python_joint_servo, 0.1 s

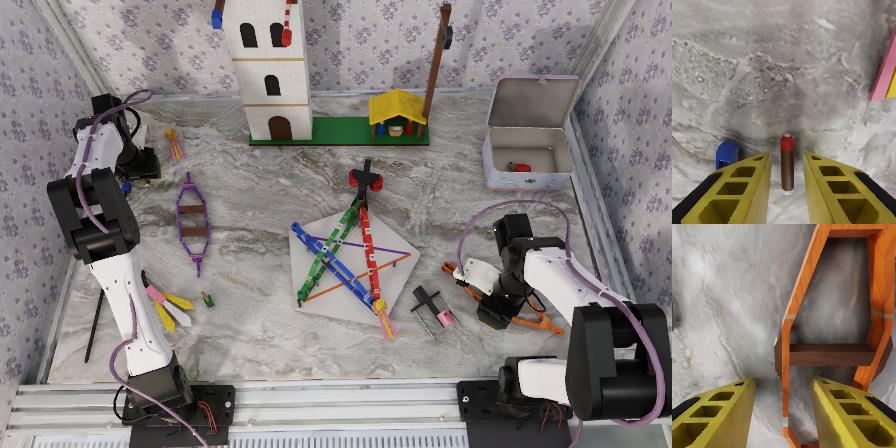R joints 1 75 33 -48 0 -53, 173 -302 12, -1 0 -100, 82 -58 0, 40. L joints 15 140 117 -53 2 9, 509 453 14, 25 3 -97, 13 -99 0, 22. Camera -152 2 953, 49 1 -87, -1 -100 -2
right.servo_j([0.019, 1.304, 0.576, -0.846, -0.005, -0.932])
right.gripper.move(0.040)
left.servo_j([0.270, 2.440, 2.042, -0.922, 0.039, 0.162])
left.gripper.move(0.022)

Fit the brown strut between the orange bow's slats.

left.servo_j([0.269, 2.437, 2.027, -0.905, 0.036, 0.162])
